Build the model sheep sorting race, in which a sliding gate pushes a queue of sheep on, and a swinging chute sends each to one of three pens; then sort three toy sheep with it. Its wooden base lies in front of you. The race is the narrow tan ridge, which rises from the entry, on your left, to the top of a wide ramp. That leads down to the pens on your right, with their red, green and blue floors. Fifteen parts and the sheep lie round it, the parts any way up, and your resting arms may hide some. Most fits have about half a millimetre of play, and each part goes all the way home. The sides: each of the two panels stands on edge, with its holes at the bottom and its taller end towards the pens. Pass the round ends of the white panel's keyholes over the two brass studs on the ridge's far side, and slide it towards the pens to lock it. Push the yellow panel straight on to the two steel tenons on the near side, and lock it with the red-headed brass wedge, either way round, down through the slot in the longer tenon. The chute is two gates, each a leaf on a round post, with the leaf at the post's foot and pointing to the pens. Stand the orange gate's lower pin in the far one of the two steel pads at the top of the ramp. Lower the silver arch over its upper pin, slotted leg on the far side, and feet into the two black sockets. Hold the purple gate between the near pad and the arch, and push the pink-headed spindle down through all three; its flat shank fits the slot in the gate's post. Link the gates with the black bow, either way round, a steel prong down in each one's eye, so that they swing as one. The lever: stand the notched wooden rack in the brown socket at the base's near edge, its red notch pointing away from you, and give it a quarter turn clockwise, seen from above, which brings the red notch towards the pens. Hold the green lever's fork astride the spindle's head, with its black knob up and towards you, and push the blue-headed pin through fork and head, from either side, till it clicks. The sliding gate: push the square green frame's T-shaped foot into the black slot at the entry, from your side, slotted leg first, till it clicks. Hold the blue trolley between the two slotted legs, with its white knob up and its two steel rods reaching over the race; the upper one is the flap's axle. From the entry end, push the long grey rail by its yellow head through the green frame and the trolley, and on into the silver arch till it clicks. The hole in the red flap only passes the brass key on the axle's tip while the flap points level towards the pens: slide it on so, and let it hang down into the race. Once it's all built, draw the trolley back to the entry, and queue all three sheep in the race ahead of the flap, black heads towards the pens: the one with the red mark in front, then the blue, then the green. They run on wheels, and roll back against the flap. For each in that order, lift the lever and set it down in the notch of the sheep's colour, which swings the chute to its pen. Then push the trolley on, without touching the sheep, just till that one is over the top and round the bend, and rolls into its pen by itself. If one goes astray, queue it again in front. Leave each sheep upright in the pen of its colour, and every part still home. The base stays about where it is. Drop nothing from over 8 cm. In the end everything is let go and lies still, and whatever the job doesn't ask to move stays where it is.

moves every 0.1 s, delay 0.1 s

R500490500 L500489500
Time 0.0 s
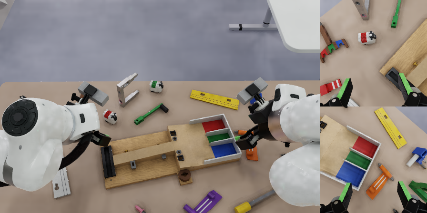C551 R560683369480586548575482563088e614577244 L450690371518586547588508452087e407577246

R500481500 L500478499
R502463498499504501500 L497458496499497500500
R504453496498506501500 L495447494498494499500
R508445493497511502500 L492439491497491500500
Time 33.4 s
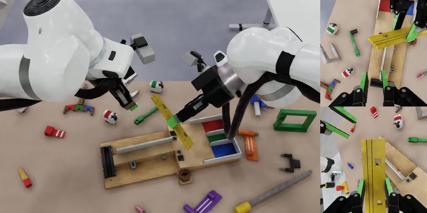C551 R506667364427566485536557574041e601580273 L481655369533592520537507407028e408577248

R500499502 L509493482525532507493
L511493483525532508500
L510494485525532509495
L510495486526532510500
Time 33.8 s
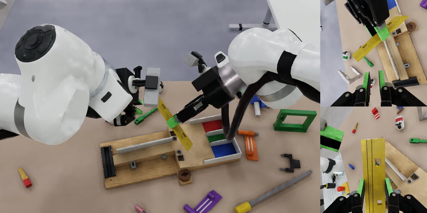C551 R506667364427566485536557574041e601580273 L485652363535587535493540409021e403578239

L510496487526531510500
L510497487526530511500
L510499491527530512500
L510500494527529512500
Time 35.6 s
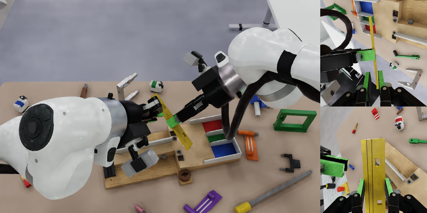C551 R506667364427566485536557574041e601580273 L497654361548567556426566485019e398578243

L509515510
L509510510
L506505509
L505506506
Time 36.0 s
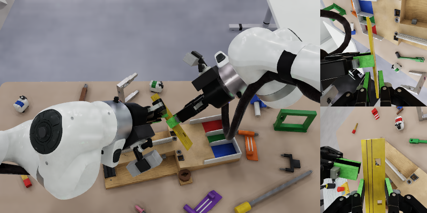C551 R506667364427566485536557574041e601580273 L500659364550565557427567487019e402578249

L504506505
L505504505
L504504506
L505505505
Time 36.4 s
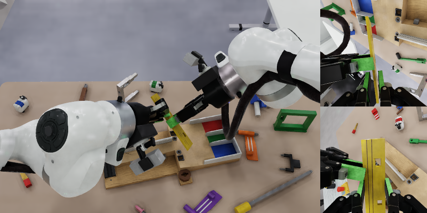C551 R506667364427566485536557574041e601580273 L501661366550565557427567487019e404577251

L504505505
L503502503501500500481
L501500502501500500481
L501500501500500500485
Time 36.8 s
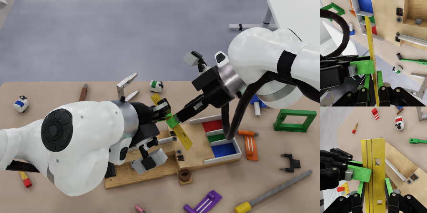C551 R506667364427566485536557574041e601580273 L502662367550565557427567488006e405577253

L501501501500500500494
L501500501500500500495
L501500501500500500495
hold
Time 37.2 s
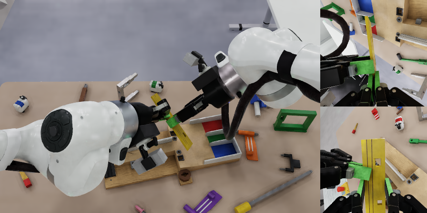C551 R506667364427566485536557574041e601580273 L502662367550565557427567488005e405577253

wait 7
R500499499500500500514
R501499499500500500512
R501498499500500500512
R502498500500501500507
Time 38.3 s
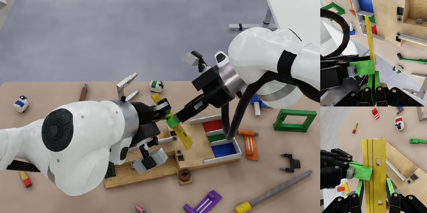C551 R506667364427566485536557574054e601580272 L503662367550565557427567488005e405577253

R510493502
R516488504
R521483504
R521483503
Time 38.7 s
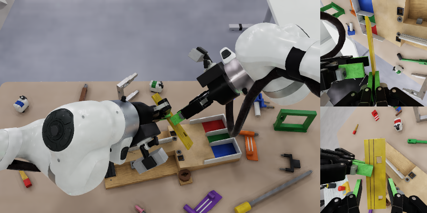C551 R509663365426566486536557574053e603579271 L503662367550565557427567488005e406577253

R515488503497503497500 L498501498496496499495
R511492503494506495500 L497503497492491498495
R505496505486516489500 L493508493486484498495
R504496508479525484500 L490512490482478497495
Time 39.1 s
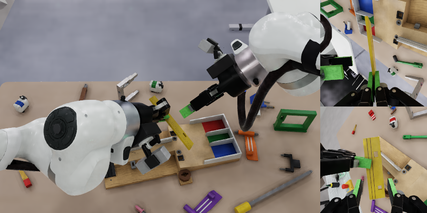C551 R515659366430570486549562561053e604579269 L501664366545570556432567470005e407577250

R501496511477528480500 L486516486479476496495
R500497511477527481500 L485517484479475495495
R501500509485518488500 L491511491488486498495
R501498510484519487500 L492511490488486498495
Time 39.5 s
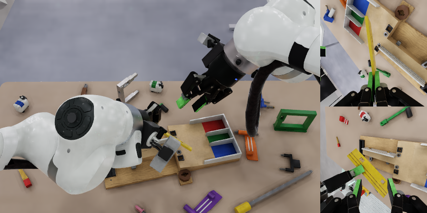C551 R514657370443581486579558520053e602580273 L495671360532582547450557435005e410577244

R501498510477527483500 L487518487481478495495
R499497514474530479500 L484523482477475495495
R497497515474530480500 L485521483478476495495
R500497513475529481500 L486525483478476495495
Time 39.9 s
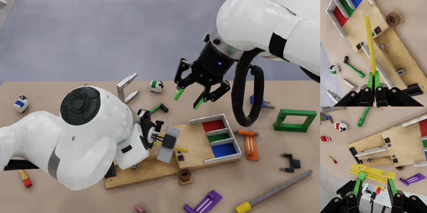C551 R514657373458588477588533466053e596585282 L489680354525592531482536408005e411577244

R500496512477527481500 L487526485478476495495
R500498508483520486500 L491528489478476495495
R499498505488514490500 L493529491478476495495
R502498502494508495500 L498527496487487497495
